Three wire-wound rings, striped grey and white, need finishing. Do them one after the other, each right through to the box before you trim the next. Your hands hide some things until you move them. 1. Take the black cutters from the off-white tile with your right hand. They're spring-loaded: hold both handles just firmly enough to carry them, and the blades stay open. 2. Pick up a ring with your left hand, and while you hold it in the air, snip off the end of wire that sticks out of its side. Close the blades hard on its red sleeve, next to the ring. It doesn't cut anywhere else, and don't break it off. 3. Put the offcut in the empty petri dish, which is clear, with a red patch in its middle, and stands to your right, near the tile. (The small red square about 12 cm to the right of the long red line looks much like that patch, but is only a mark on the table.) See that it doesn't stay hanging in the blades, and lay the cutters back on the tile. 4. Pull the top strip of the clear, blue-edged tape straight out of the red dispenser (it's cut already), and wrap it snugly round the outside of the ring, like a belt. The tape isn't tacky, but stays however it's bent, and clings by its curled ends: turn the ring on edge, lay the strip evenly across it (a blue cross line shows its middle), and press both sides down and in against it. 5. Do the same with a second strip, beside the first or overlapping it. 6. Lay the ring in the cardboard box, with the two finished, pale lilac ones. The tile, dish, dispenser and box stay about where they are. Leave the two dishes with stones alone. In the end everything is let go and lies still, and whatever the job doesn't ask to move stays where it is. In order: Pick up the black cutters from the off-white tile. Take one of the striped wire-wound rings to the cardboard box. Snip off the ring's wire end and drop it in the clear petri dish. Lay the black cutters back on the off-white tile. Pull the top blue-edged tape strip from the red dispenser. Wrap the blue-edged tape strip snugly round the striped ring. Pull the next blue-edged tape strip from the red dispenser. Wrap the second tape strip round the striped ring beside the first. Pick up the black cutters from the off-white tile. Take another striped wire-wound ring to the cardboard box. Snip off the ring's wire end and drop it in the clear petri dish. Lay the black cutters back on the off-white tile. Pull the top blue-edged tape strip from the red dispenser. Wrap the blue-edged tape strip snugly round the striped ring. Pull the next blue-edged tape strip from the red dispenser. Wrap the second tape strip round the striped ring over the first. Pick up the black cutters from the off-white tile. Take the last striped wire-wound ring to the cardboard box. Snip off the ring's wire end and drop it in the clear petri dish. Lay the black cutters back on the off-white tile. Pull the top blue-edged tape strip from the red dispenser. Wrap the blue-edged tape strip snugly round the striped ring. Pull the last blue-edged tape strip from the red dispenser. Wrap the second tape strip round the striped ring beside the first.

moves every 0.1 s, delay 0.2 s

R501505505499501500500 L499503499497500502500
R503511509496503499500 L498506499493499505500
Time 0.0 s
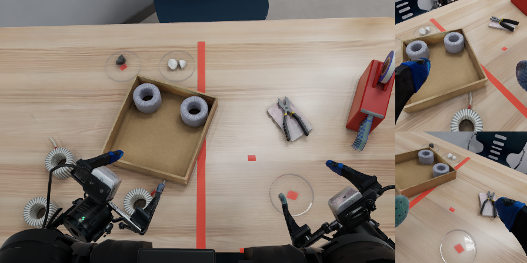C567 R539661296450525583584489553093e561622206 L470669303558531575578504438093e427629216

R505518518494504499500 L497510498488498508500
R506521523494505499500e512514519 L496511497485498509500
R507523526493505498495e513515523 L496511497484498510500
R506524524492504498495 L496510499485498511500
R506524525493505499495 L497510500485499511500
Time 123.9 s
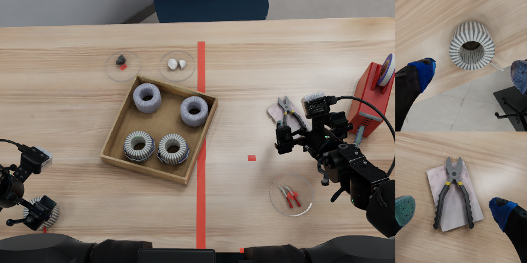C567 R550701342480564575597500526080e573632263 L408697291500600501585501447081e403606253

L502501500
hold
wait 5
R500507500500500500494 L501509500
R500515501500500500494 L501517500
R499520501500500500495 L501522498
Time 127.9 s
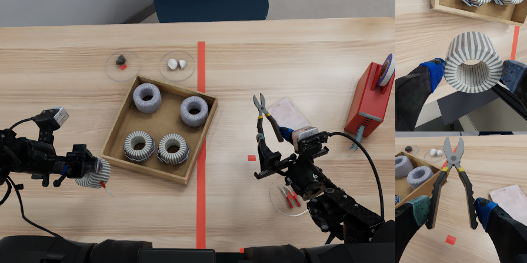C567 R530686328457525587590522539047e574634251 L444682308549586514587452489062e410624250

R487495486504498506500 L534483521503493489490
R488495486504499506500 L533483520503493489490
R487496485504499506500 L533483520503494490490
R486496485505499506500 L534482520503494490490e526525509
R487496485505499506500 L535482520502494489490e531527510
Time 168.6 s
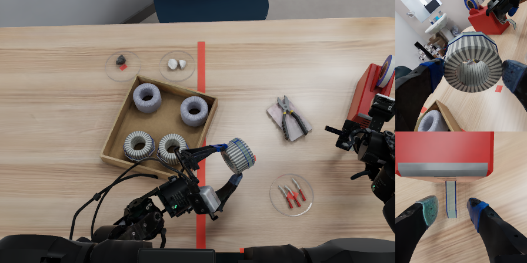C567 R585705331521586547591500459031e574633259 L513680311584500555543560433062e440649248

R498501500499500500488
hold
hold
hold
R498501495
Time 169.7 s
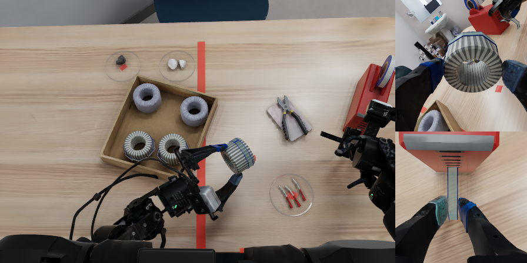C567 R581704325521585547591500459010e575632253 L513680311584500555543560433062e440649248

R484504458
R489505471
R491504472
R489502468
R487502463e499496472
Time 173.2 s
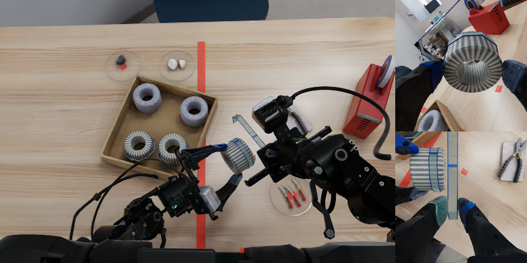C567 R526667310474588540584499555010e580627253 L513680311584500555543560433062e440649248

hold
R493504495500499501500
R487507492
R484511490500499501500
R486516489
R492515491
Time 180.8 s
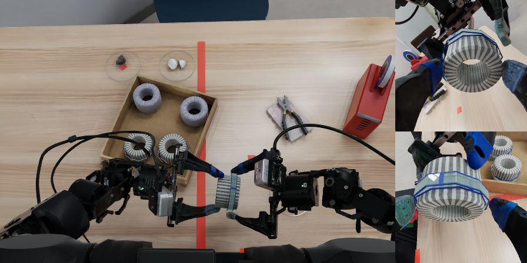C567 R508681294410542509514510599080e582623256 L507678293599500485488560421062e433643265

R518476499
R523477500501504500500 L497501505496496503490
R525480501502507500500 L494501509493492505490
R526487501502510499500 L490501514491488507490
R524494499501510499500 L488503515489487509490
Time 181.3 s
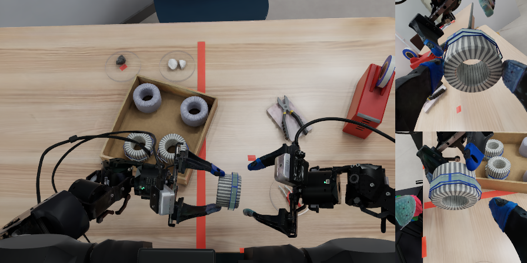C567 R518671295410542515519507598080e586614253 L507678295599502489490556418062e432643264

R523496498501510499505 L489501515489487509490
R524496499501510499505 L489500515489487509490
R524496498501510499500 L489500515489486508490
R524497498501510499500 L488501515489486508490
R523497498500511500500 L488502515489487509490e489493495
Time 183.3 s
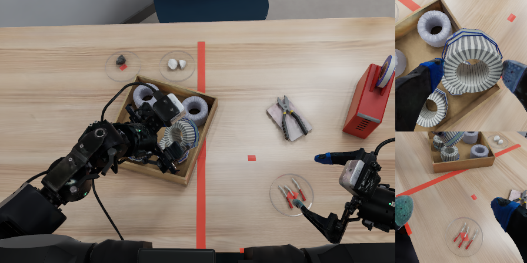C567 R540666296422542548552499585084e590597247 L485684327551577538561499421062e426639265

L489499519490486509490
L489499519489486509490
L489500519489486509490
L489500518489486509490
L488501518489486509490
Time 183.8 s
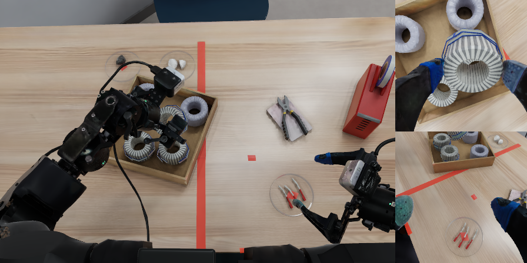C567 R540666296422542548552499585084e590597247 L479684335528591532579497439062e434638275

L488501518489486510490
L488502517490486510490
L489502515491488508490
L491502511493491506490e511484520
L493504507496494504490e505488513
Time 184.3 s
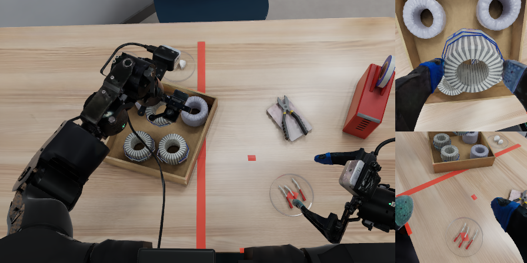C567 R540666296422542548552499585084e590597247 L475685342508598518591500458062e442635286

L495506504498497503490
L497508503
L499508502499499501490
L498507502499498501490
L498507502
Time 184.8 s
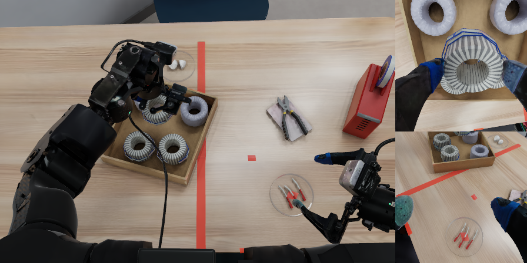C567 R540666296422542548552499585084e590597247 L473688344503599513593502464062e445631290

L498504502
L499501501e499495504
Le499495504
L497499502
L495499503
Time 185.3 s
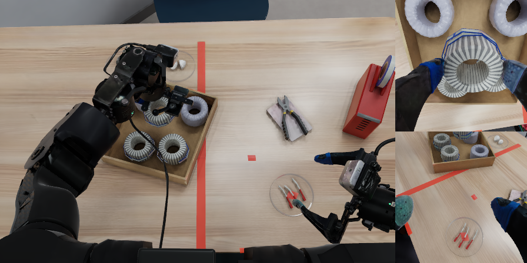C567 R540666296422542548552499585084e590597247 L474690343503599512593501464062e446631291

L496499503
L498499502
hold
hold
hold
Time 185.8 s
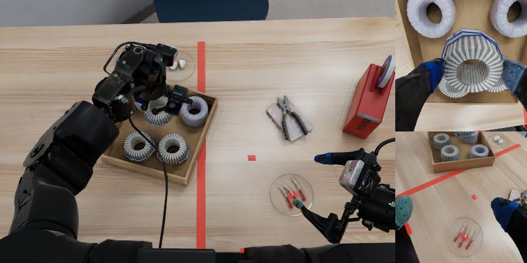C567 R540666296422542548552499585084e590597247 L473690344503599513593502464062e447631291

L499513500
L499526500
L500534496498500501490
L503537494
L502528495
L500519495
L500509497499500501514
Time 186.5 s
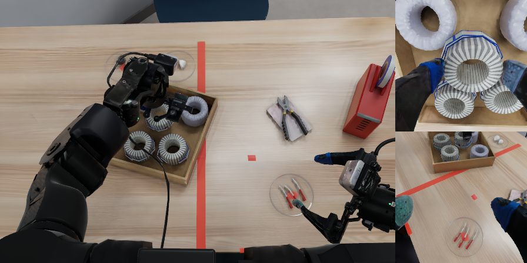C567 R540666296422542548552499585084e590597247 L472703344502599513594503466062e452631291

L502502499499501500513
L502499500500501500510
L502499499
L503491498
L501483498
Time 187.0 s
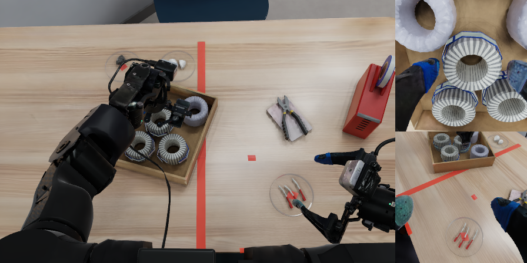C567 R540666296422542548552499585084e590597247 L473704345502599513594503465073e453631292

L501470498
L503461498
L504455499
L504453501
L504461502
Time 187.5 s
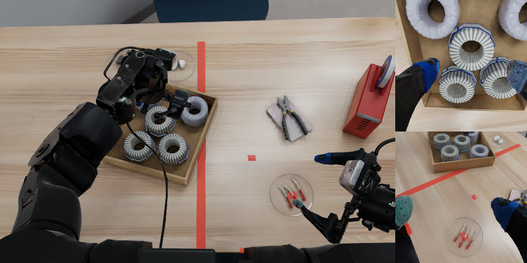C567 R540666296422542548552499585084e590597247 L472690344500599512594504466073e447630291

L503471501e488485507
L502486499e491489505
L498495500
L501500498
L501501497
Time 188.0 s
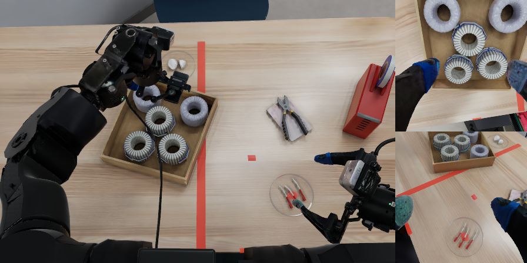C567 R540666296422542548552499585084e590597247 L472678345502599514594503466073e442625293

L501501497
L501501498
L501501498
L501501498
hold
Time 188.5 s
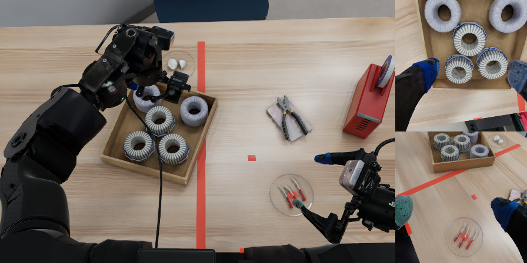C567 R540666296422542548552499585084e590597247 L472677345501599514594503465073e442625293

hold
hold
hold
hold
hold
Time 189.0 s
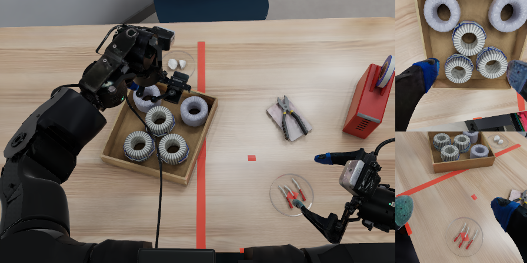C567 R540666296422542548552499585084e590597247 L473677345502599514594503465073e442625293

hold
hold
hold
hold
hold
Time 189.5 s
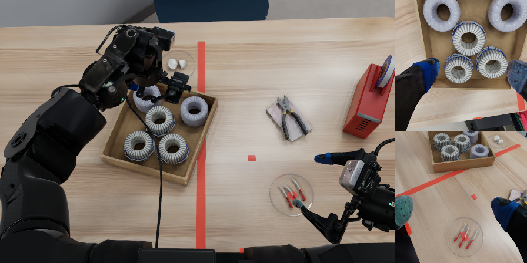C567 R540666296422542548552499585084e590597247 L473678344502599514594503465073e442625293

done
